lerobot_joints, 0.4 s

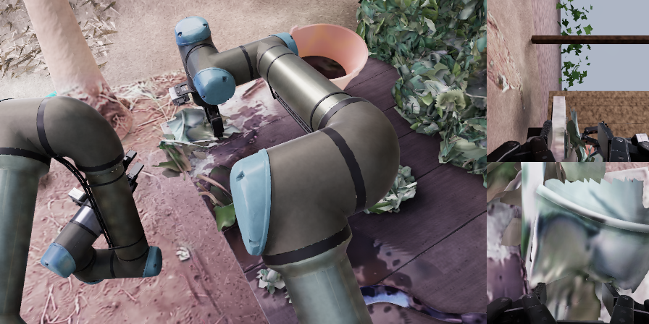R joints 121 -32 50 -108 -91 93, 642 235 14, 0 -1 -100, 87 49 -1, 65. L joints 101 -15 124 -289 -116 91, 505 420 15, 97 -26 -1, 0 -1 100, 54. Camera -11 -23 833, 55 16 -82, 17 -98 -8
{"right_j1.pos": 120.8, "right_j2.pos": -32.1, "right_j3.pos": 49.8, "right_j4.pos": -107.6, "right_j5.pos": -90.7, "right_j6.pos": 92.6, "right_grip.pos": 74, "left_j1.pos": 101.2, "left_j2.pos": -14.6, "left_j3.pos": 124.1, "left_j4.pos": -289.3, "left_j5.pos": -116.3, "left_j6.pos": 91.0, "left_grip.pos": 61}

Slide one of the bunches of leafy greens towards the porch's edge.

{"right_j1.pos": 122.0, "right_j2.pos": -31.6, "right_j3.pos": 48.8, "right_j4.pos": -106.9, "right_j5.pos": -90.6, "right_j6.pos": 93.7, "right_grip.pos": 74, "left_j1.pos": 98.0, "left_j2.pos": -14.4, "left_j3.pos": 124.1, "left_j4.pos": -289.5, "left_j5.pos": -114.0, "left_j6.pos": 91.0, "left_grip.pos": 61}
